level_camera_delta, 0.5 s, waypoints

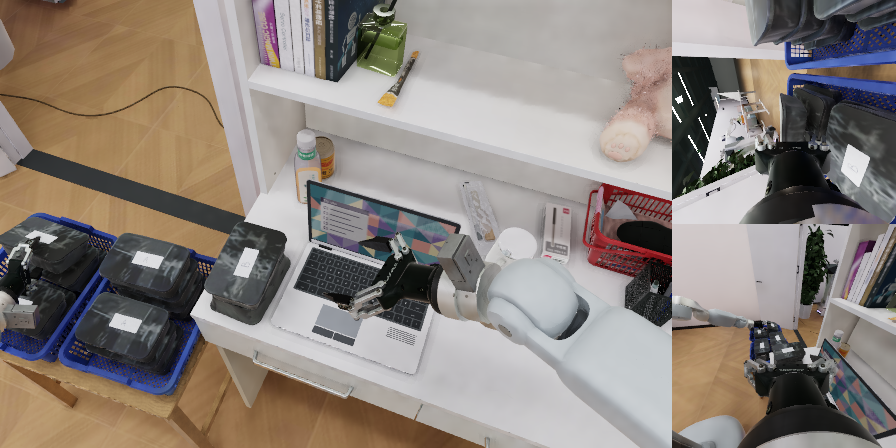R 8 699 401, -74 50 45, 52 -1 86, 102. L -683 1040 638, -4 44 90, -15 89 -44, 71. Camera 1003, 0 82 57, 100 0 0

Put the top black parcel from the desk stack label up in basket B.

R499500500501499500501 L491456451500499501530
